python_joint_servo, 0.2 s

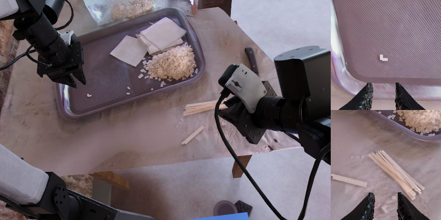R joints 40 104 58 0 -27 -22, 303 40 71, 19 74 -64, 96 -28 -4, 25. L joints 19 102 75 -68 0 -17, 282 409 74, -8 -3 -100, 58 -81 -3, 25. Camera 75 2 536, 36 31 -88, 35 -92 -18
right.servo_j([0.693, 1.822, 1.020, 0.005, -0.476, -0.388])
right.gripper.move(0.025)
left.servo_j([0.335, 1.778, 1.314, -1.188, -0.004, -0.294])
left.gripper.move(0.025)

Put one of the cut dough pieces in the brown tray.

right.servo_j([0.607, 1.678, 0.949, -0.056, -0.566, -0.480])
right.gripper.move(0.026)
left.servo_j([0.340, 1.721, 1.337, -1.190, 0.004, -0.288])
left.gripper.move(0.026)
